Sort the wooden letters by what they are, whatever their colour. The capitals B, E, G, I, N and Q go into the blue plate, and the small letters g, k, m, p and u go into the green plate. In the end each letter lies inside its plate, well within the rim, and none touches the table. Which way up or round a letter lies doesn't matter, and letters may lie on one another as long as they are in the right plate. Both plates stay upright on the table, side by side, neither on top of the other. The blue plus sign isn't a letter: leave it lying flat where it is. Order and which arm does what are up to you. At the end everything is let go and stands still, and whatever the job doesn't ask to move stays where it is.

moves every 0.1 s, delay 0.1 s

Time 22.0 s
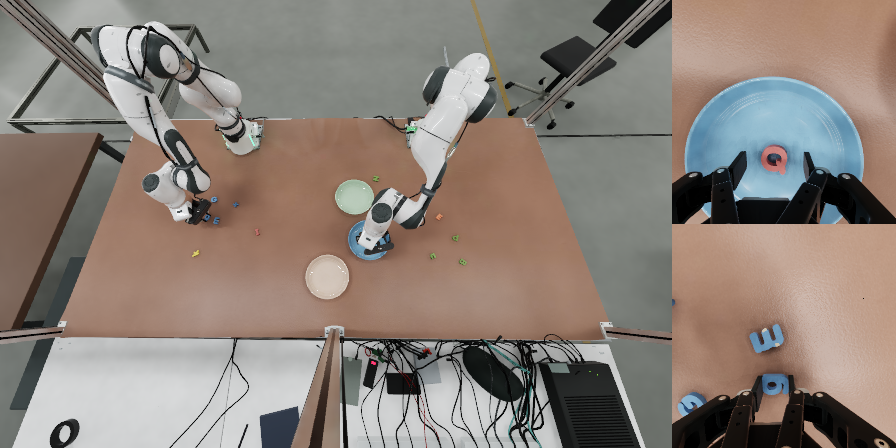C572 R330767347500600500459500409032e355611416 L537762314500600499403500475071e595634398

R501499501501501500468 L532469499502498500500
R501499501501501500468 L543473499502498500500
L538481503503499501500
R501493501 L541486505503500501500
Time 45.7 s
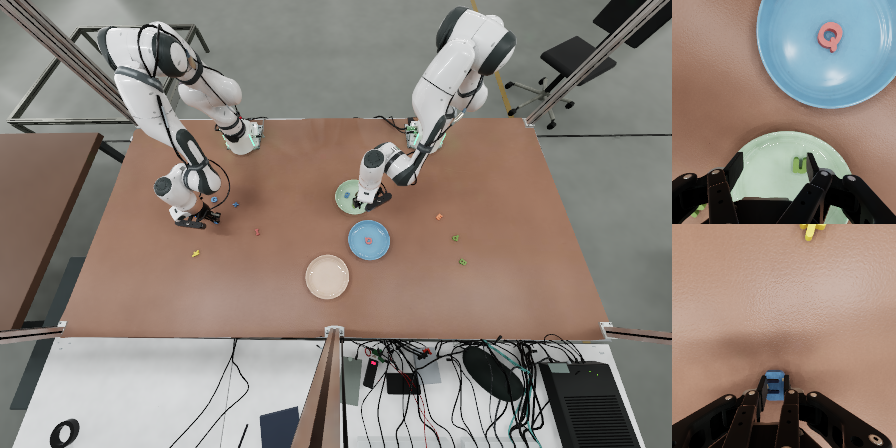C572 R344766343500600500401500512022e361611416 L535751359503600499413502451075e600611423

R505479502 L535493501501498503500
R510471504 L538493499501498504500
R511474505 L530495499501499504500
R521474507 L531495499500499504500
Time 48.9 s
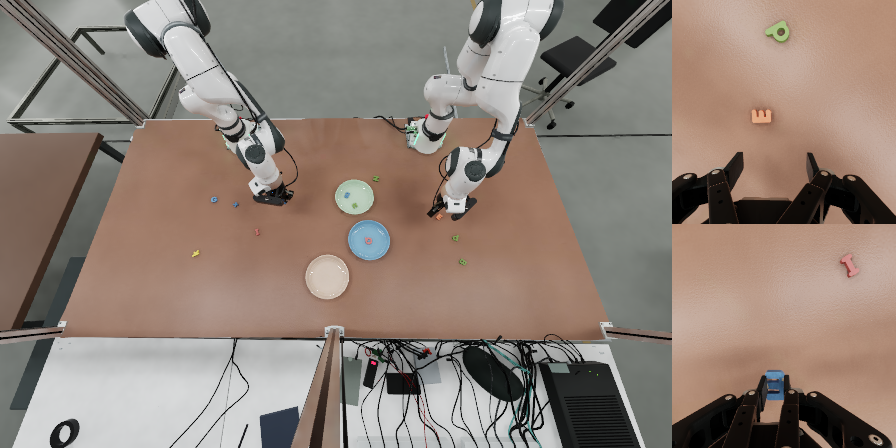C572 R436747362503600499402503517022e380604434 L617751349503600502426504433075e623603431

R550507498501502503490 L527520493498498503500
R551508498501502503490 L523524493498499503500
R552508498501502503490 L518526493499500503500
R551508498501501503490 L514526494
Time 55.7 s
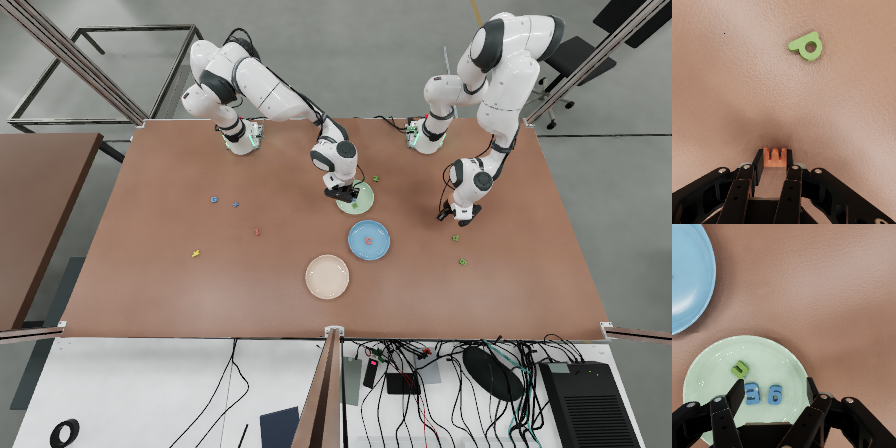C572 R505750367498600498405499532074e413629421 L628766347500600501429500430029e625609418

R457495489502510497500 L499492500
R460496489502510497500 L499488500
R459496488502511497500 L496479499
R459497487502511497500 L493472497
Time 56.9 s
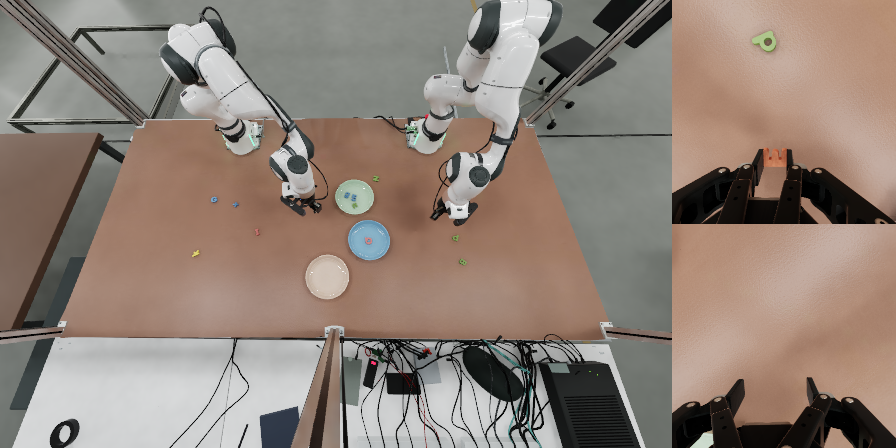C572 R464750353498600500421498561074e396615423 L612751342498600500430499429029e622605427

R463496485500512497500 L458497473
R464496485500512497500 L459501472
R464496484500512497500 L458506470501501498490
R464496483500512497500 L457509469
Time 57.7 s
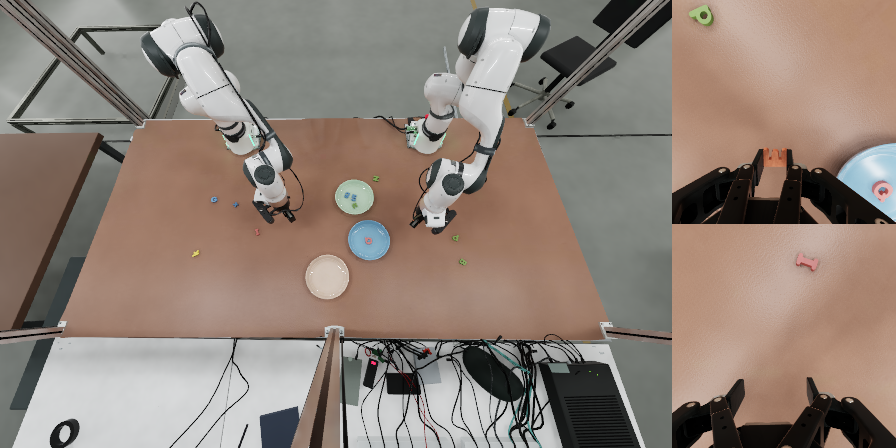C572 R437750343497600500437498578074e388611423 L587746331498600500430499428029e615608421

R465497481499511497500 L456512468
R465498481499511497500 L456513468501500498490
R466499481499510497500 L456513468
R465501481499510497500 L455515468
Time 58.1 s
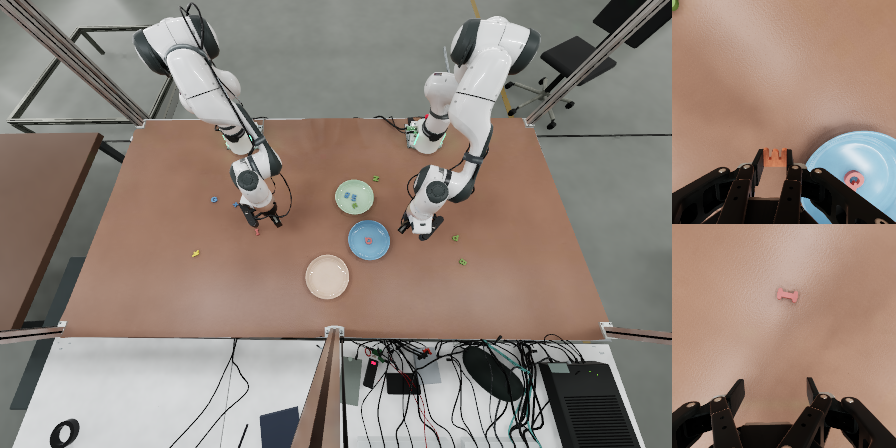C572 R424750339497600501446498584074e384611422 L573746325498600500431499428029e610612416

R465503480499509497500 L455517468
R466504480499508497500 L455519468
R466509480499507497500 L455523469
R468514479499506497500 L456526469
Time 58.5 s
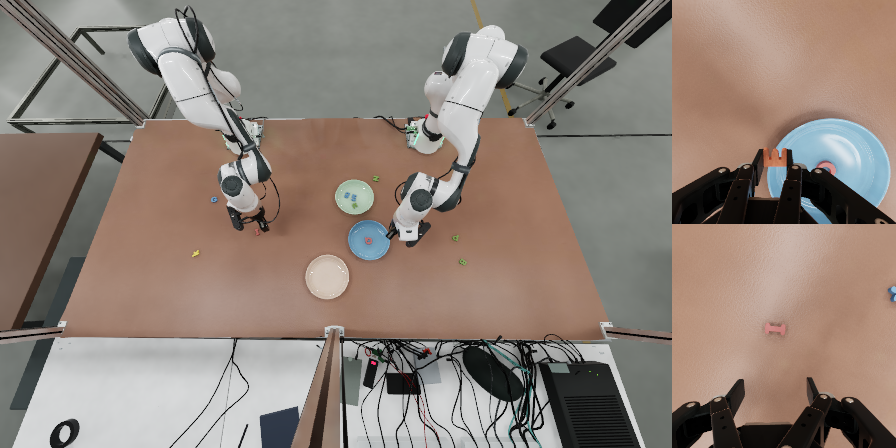C572 R411751334497600501456498590074e381611421 L560748319498600501431499428029e605618410

R471517479499505497500 L459528470
R481516482499503497500 L471524475
R489520483 L479527479
R494522485499501498500 L485527482
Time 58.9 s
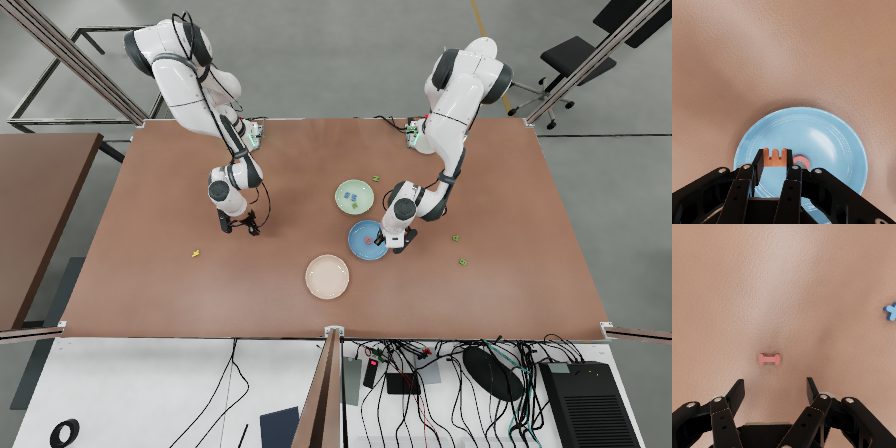C572 R401754332498600500463499593074e379611418 L549752314498600501431499428029e599625404

R496523485 L487527484
R497522485 L488526486
R499516485500499498500 L490522488
R501514485 L493521490
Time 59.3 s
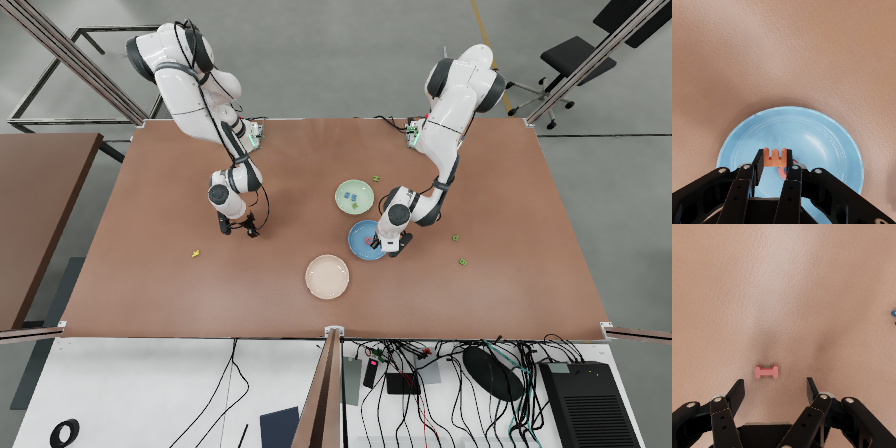C572 R398760331498600501466499594074e380613415 L546756312498600501431500428029e597629401

R503512485499498497500 L495520491
R505512484499498497500 L497520491
R505514484499498498500 L497521491
R505514485499498498500 L497521491
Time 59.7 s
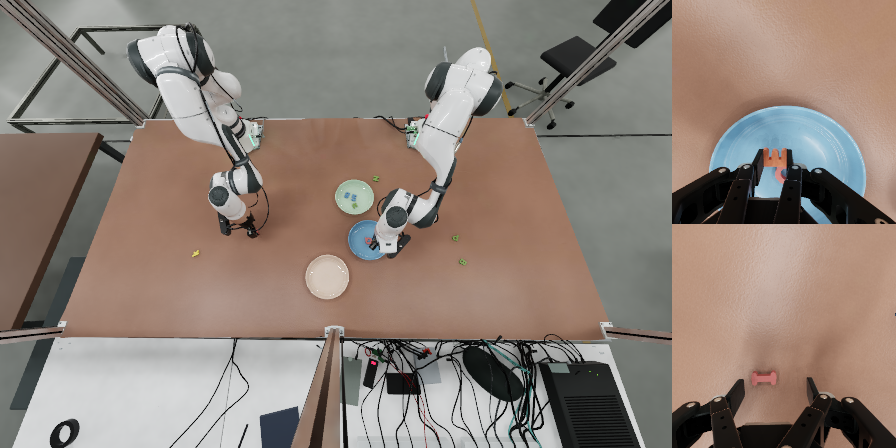C572 R397762331498600501466499594074e380615414 L546759312499600502431501428029e596631400

R506515484499498498500 L496521491
R506512484499498497500 L496519490
R507509484499497497500 L496516490
R507506484499497497500 L496514490
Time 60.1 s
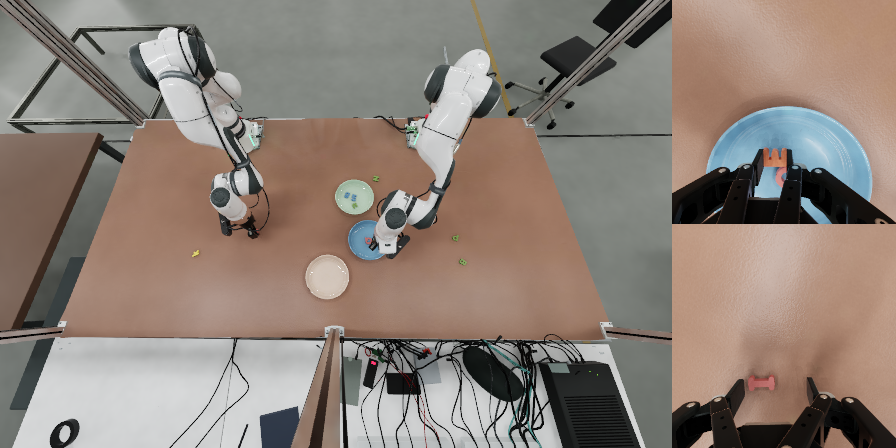C572 R397765332498600501467499594074e381616412 L546761312499600503431501428029e596632399

R507505484499497498500 L496513490
R508504484499497498500 L496513490
R508504484499497498500 L496513490
R506505486499498498500 L496512492
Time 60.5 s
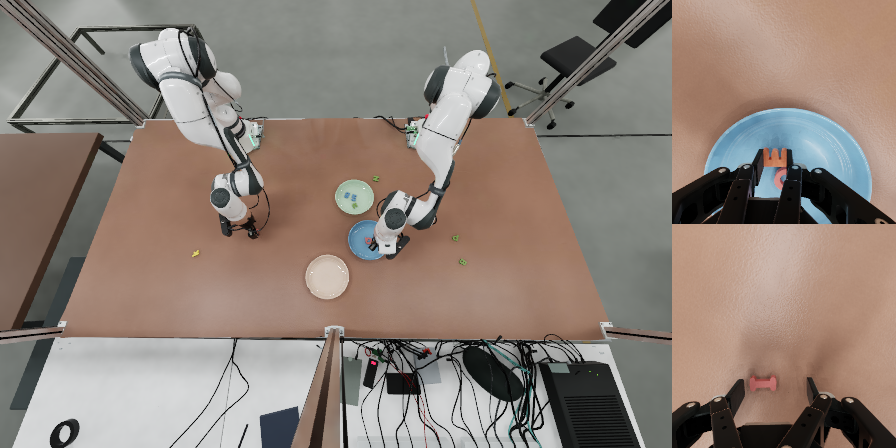C572 R397765331498600500466499594074e381616412 L546762311500600502431501428029e596633399

R504505490 L496510495
R501504494 L498505497
R500502498
L501498500
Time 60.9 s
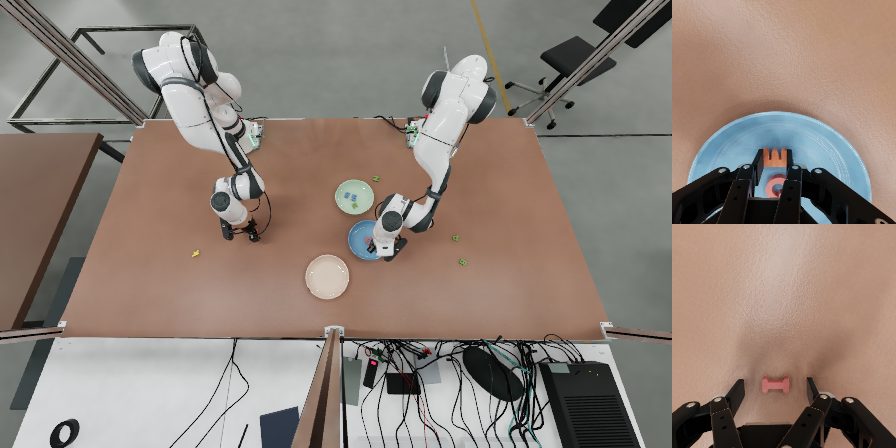C572 R398767327500600500465500593074e381618410 L545765309500600501430501428029e595636397

R500497502 L501498502
R500497502 L502498502
R500497502 L502498502
R500497502 L502498502
R500497502 L502498502
R500497502 L502498502
R500497502 L502498502
R500497502 L502498502
R500498503 L502498502
R500499503 L501498502
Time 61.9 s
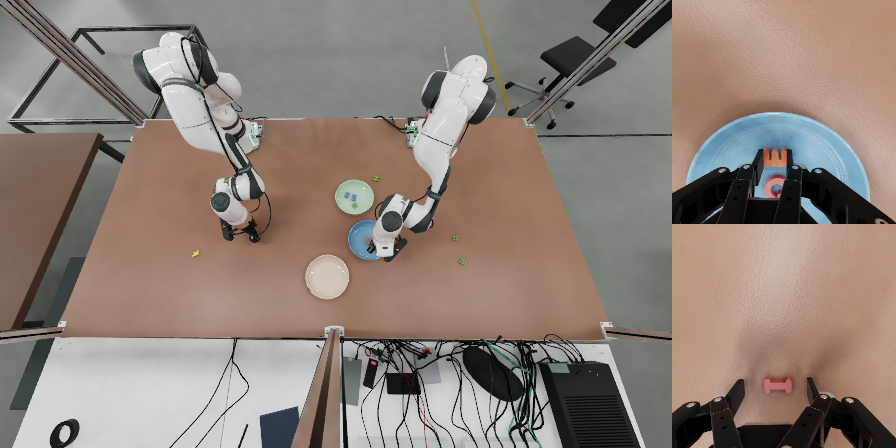C572 R399767327500600499464501593074e381618409 L545765309500600501430500428029e595636397

R499500504 L501498502
R499500504 L501498502
R499500504 L501498502
R500500503 L501498502
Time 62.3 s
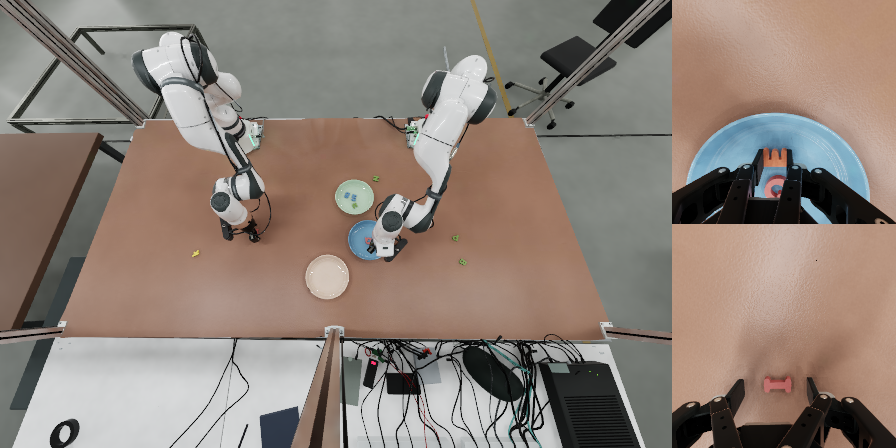C572 R398766327500600499464501593074e381618409 L545765309500600501430500428029e595636397

L501499503
L501500503
L501500502
hold
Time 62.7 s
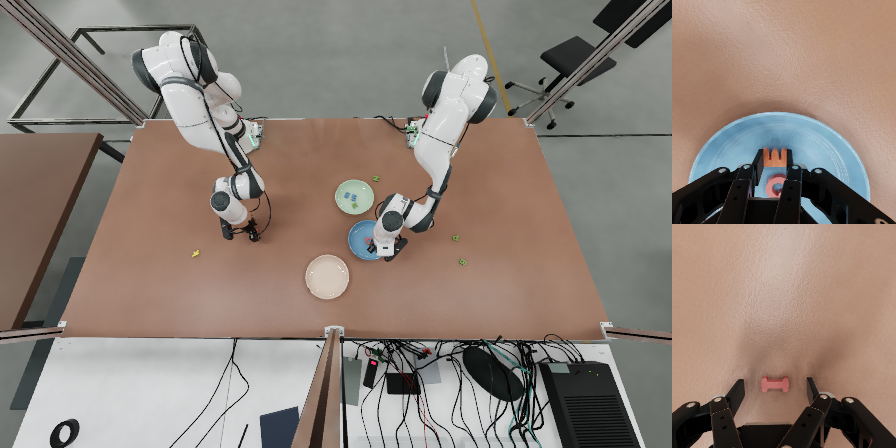C572 R398766328500600500464500593074e381618410 L545764309500600501430501428029e595636397

hold
hold
hold
R500500501501500500460 L500495500500500500540
R500501502501500500460 L500490500499500500540
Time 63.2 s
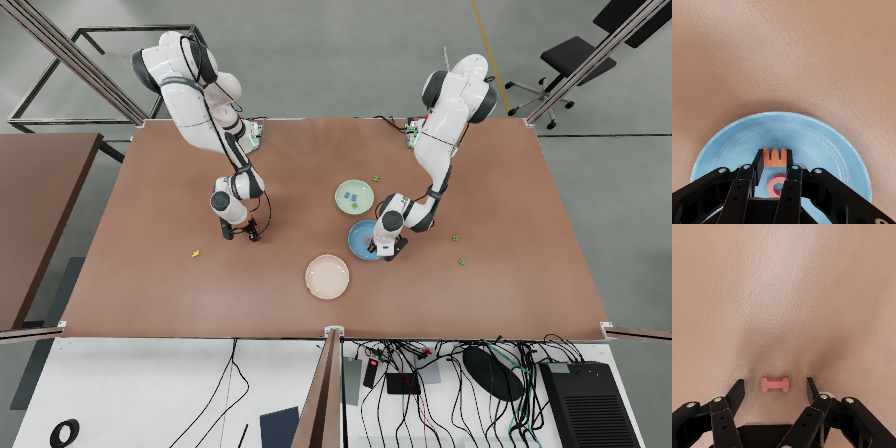C572 R398766328500600500464500593074e381618410 L545764309500600501430501428029e595635397

R500501502501500500460 L501482499499500500540
R500501502501500500460 L503475500500499500535
R499501502501500500460 L513472498500499500522
R499500501500500500468 L523471497500499500509
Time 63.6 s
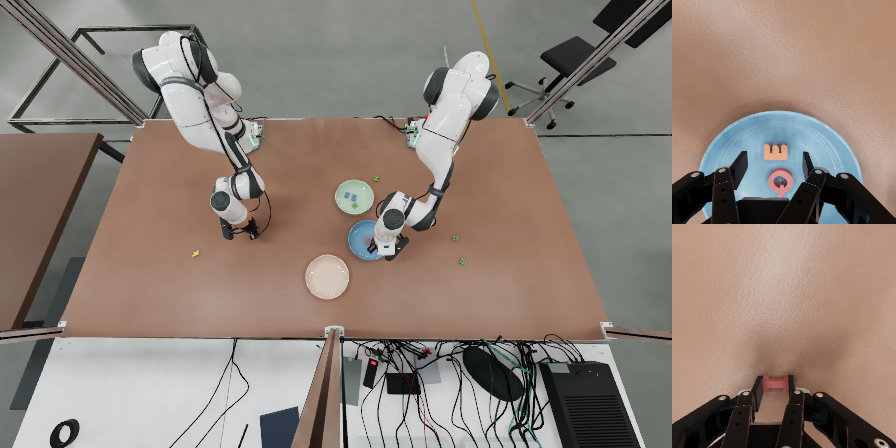C572 R398766328500600500465500593032e381618410 L545760309500600500430500428070e596633399

R499501501500500500469 L534476495
R499501501500500500469 L542481494
R499501501500500500469 L536488495
R499495501 L538492495
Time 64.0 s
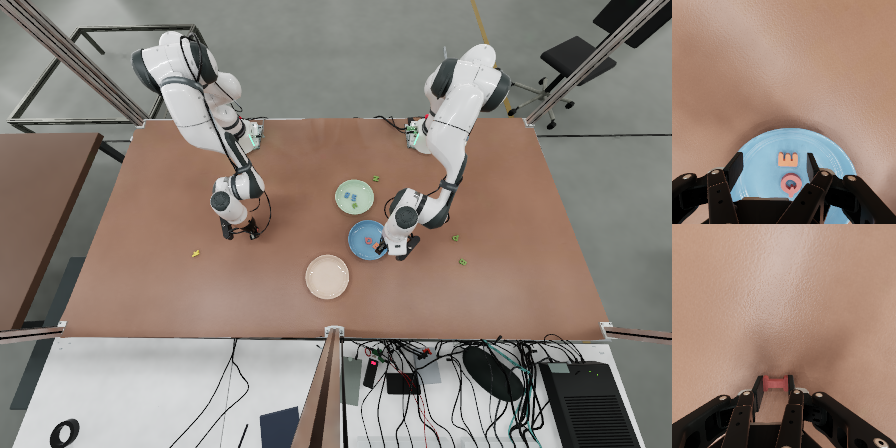C572 R398766328500600500465500594031e381618410 L555752307500600500432500427075e601628401

R499490501 L538495495
R499488501 L531496495
R504478499500498500490 L534497493
R508471499499496499490 L537497492
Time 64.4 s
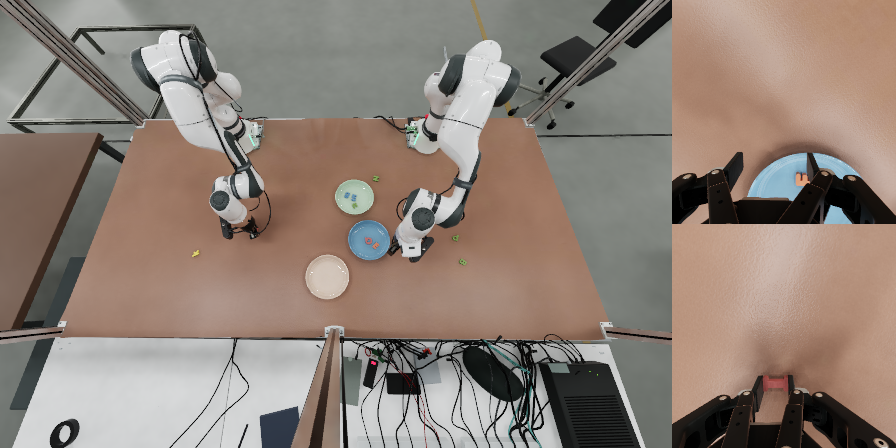C572 R399765328500600500465500594031e381617411 L566750305501600501432501427075e605625401

R508472498499495499490 L531497493
R519472498498492499490 L532498492
R528474499498489499490 L532498492499501501500
R533477499498488499490 L531499491
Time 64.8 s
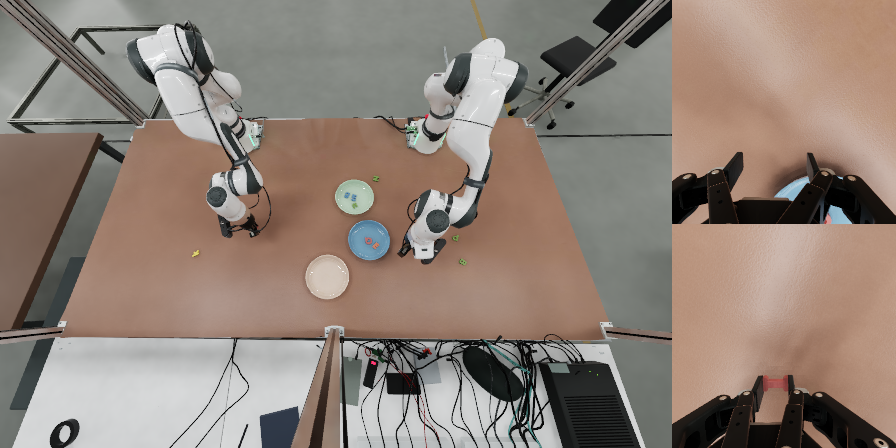C572 R403757328502600500461501592031e380614415 L577749304502600501432502427075e609624402

R539481497497487500490 L532499491
R541485494497485500490 L533499490
R541488492497485500490 L532499490499501502500
R543491489496484500490 L533500489498500503500
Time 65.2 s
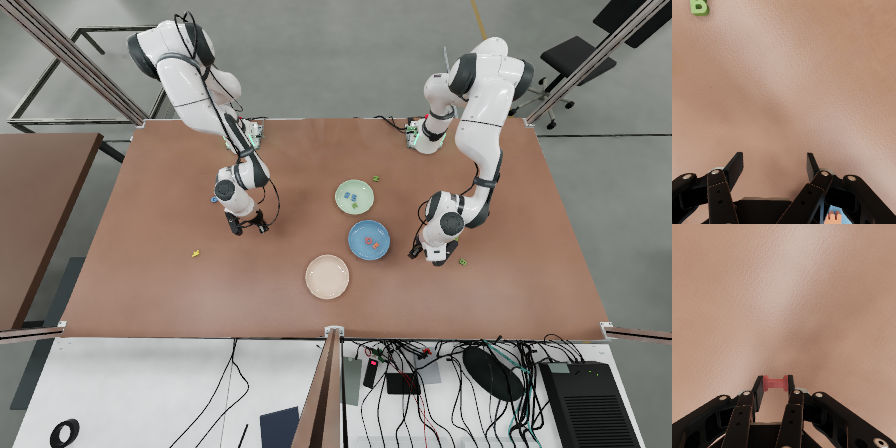C572 R415752330505600498450504586031e381612418 L588749302502600502432503426075e613623401

R543493487496483500490 L533500489498500503500
R543495486496483500490 L532500490498500503500
R544499485495482500490 L532499490498501503500
R546502484495481501490 L532499489498501503500
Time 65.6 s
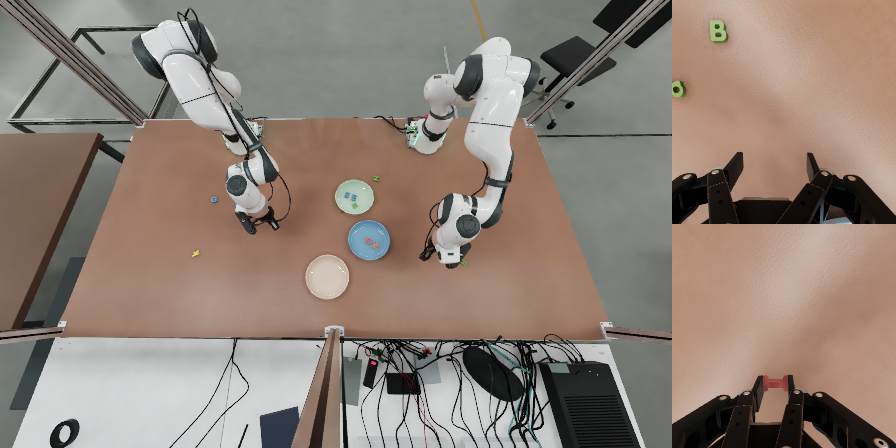C572 R429748331509600496437508577031e383612419 L600749300503600502433503426075e616623401

R544505483495482501490 L530499489498501503500
R547507482494482500490 L531500488498500503500
R548508481493481500490 L532501487498500503500
R545508480493482500490 L529501487498500504500
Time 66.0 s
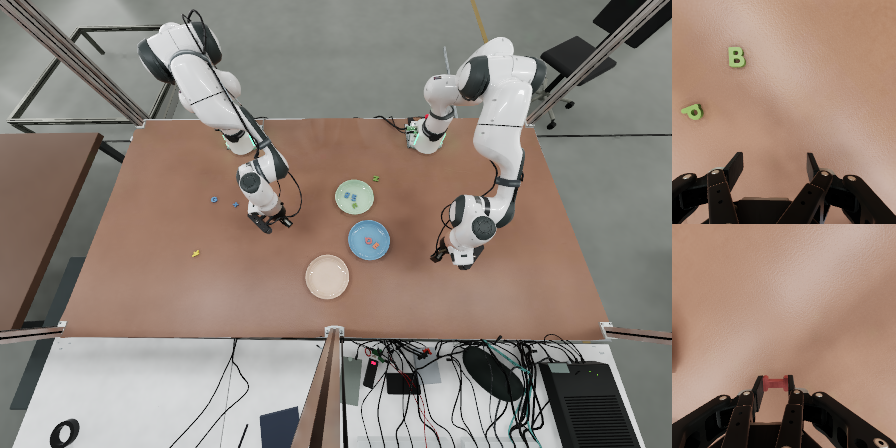C572 R442747331511599495425511565031e386614418 L612749298503600502433504426075e620623400

R546507480493482500490 L530502485498501504500
R548507480493481500490 L532503484498501504500
R545506480493483500490 L529504483498501503500
R547507480492483499490 L530506481498500503500
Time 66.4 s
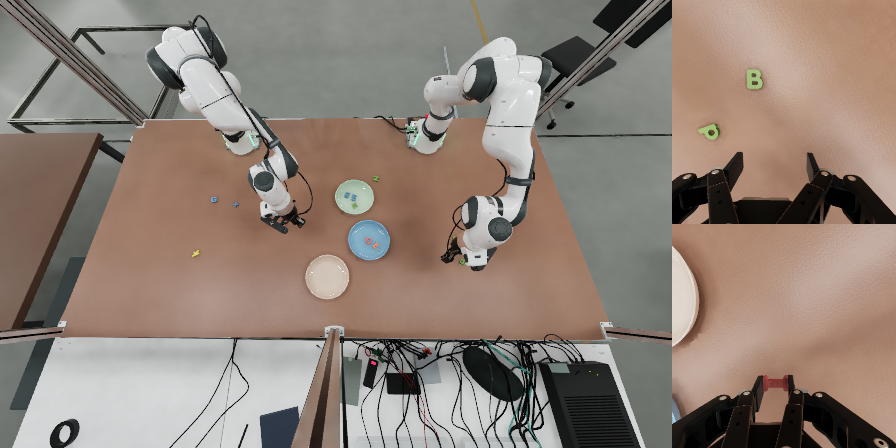C572 R455747331513599493415515550031e390616416 L623749298503600502433503425075e624623400

R549507480492482499490 L531509479498500503500
R546507481492483500490 L528511478498501503500
R548507481492483500490 L529517477498501503500
R550507481492482500490 L530521476498501503500
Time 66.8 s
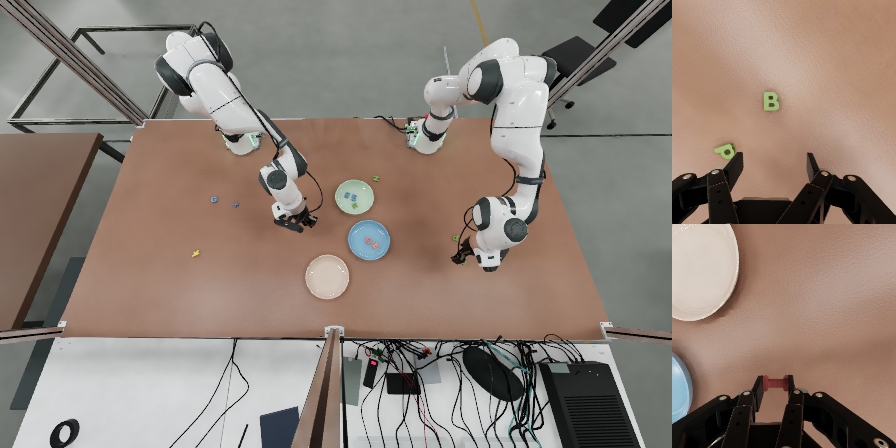C572 R467747330516598490408518534031e394620414 L634749297503600502434503425075e627624399

R548507481492483499490 L528523476498501503500
R550508481492483499490 L523525476498501503500
R551508480492483499490 L519527477498501503500
R551508481492483500490 L514527478498501502500
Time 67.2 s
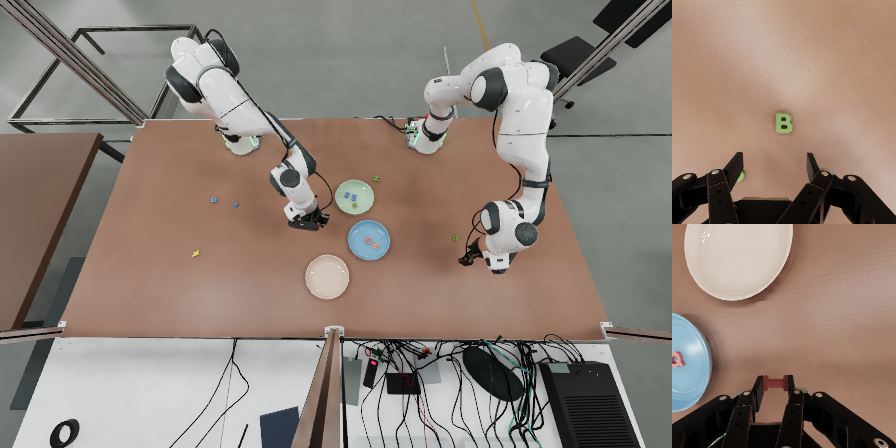C572 R480747330519597488404521517031e398624412 L643754295502600502434503425075e631627397

R553508481491483500490 L509526479497501502500
R554509482491483500490 L505526480497501502500
R553509482492484500490 L502524481497501502500
R554510482492485500490 L501521482497501502500
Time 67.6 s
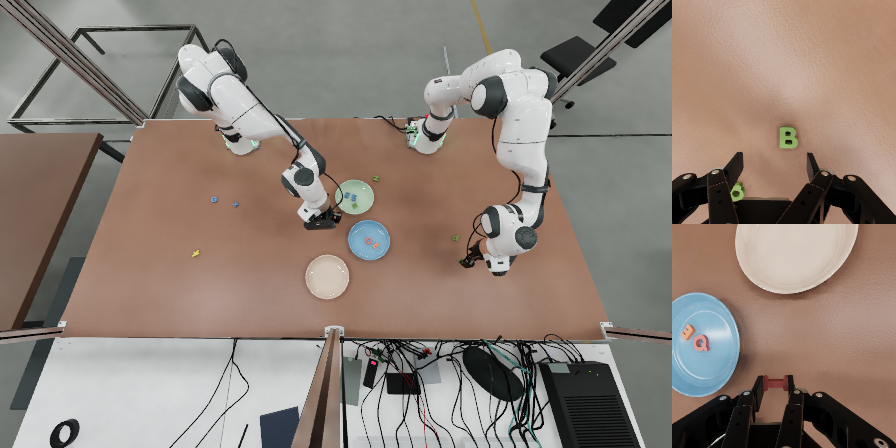C572 R494747329522596485402522499031e403630410 L646759294502600503434503425075e632630394

R554512482492485500490 L500519482497501502500
R552512482492486501490 L500517482498501502500
R552515482493486501490 L500515483498501502500
R552517482493487501490 L500514483498501502500
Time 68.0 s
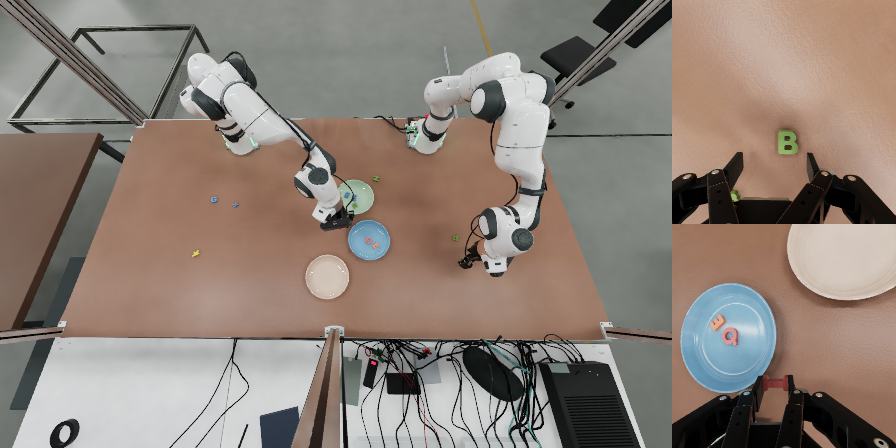C572 R508748328525595483404522483031e409637408 L647763294502600503434503425075e632632392

R550518482493488501490 L500513484497501503500
R537516482494492501490 L500512484497501503500
R530519483495494501490 L500510484497501502500
R524521483495495501490 L500509484497501502500
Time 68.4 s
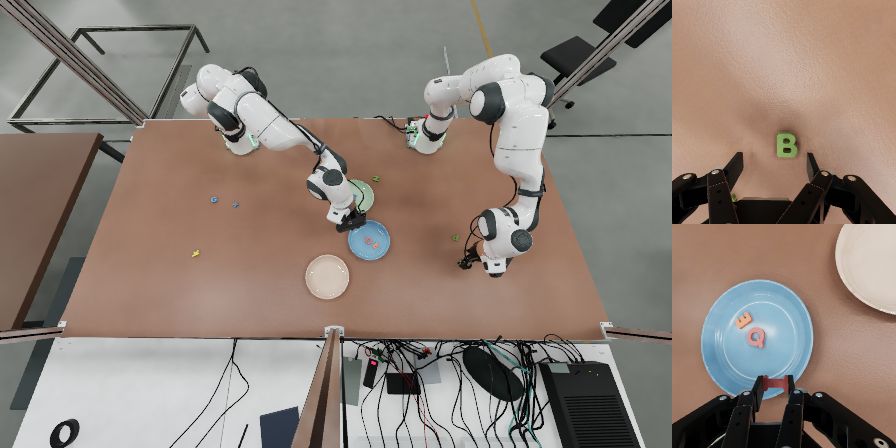C572 R521751328527595482406521472031e415647407 L647764294502600503434503425075e632633392

R521521483495495501490 L500509484497501502500
R519520484495495501490 L500509485498501502500
R514516485496497501490 L500509487
R510515486496498501490 L500507490
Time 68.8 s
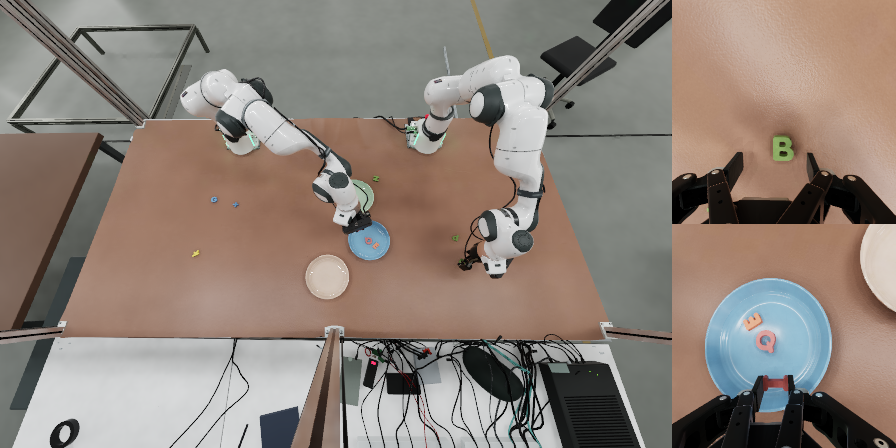C572 R526755327527594481408520467031e418653406 L647765292500600501434501425075e632634391

R506515486497499501490 L499504494
R504515487497499501490 L499500497
R503516487497499501490 L499497500
R502514488497500501490 L499496502
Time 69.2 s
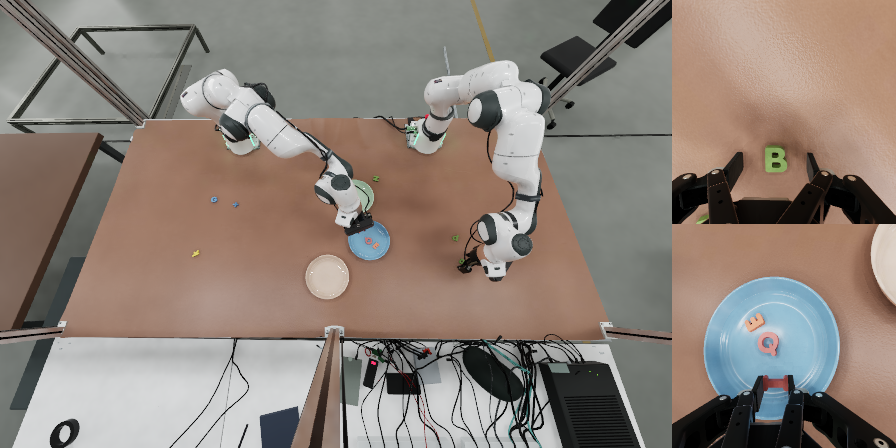C572 R528757326528594481408520466031e419657406 L647767289500600500433500425075e632637389

R502514488497500501490 L500497503
R502515489497500501490 L500498504
R503513488497500501490 L500498504
R503511488497500501490 L500498504
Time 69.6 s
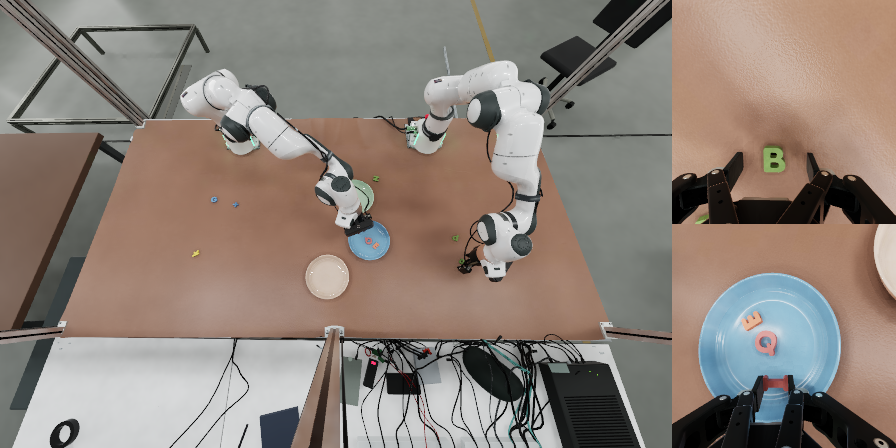C572 R528759327527594481408520466031e420658406 L647767289500600500433500425075e632637389

R503509488496500501490 L499498504
R502508488496500501490 L499498504
R501507488497500501490 L499498504
R501507488497500501490 L499498504
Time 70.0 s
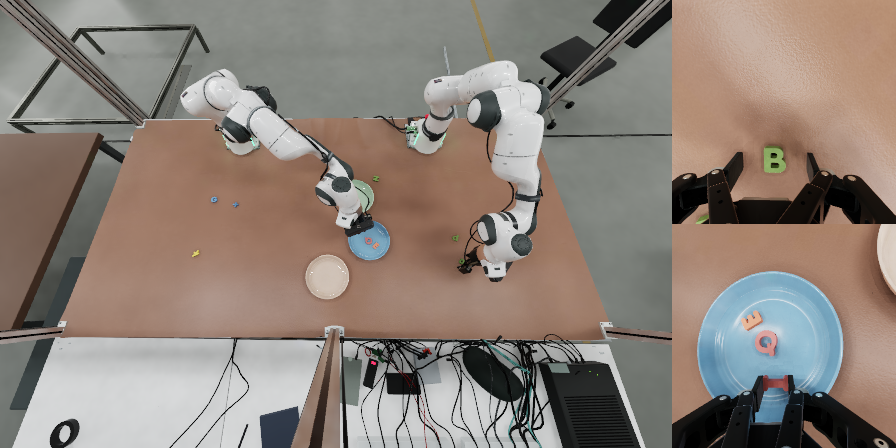C572 R528760326527594481408520466031e420660406 L647767289500600500433500425075e632637389

R501506489 L499498504
R501504491 L499498504
R501501494 L499498503
R501498497 L500499502
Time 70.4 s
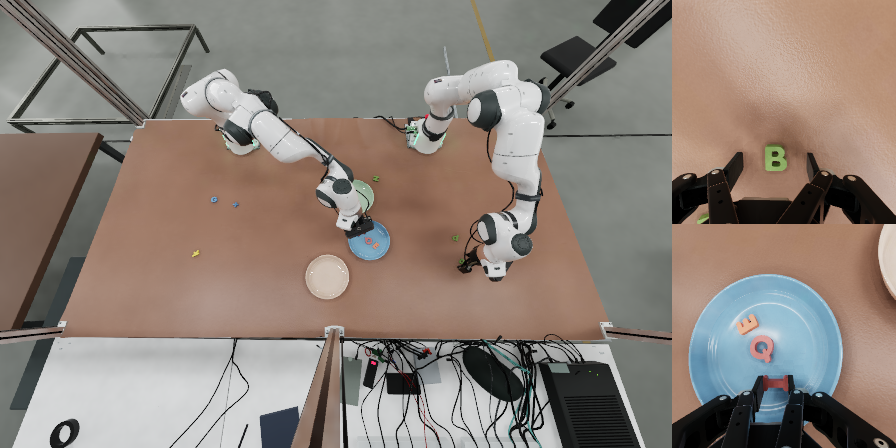C572 R528763324527594479408518465031e420662405 L647767289500600501433501425075e632637389

R501497500
R500497501
R500498502
R499499503
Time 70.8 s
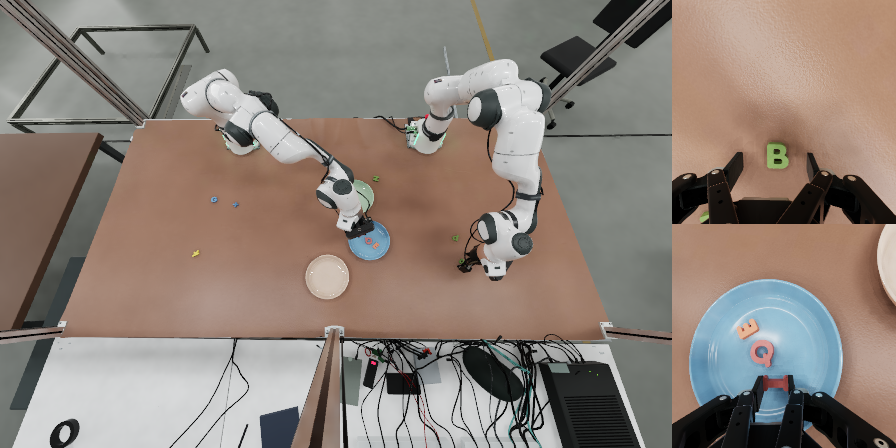C572 R529762323527594479408519465031e421664405 L647766290500600501433501425075e632636390

R499500502
R498500502
R498500501
R498499501
R498499501
R498499501
R498499501
R498499501
R498493501500500500540 L500501498499500500460
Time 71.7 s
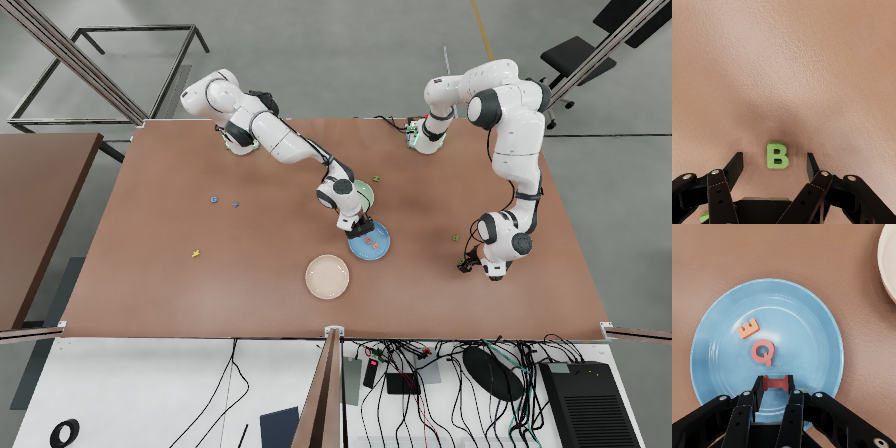C572 R529762323527594479408519466031e421663405 L647766290500600501433501425075e632636390

R498487501500500500540 L499501498499499500460
R490477501500501500540 L499501498499499500460
R482470500501502500534 L499501498499500500460
R468472499503504500522 L500501498499500500460
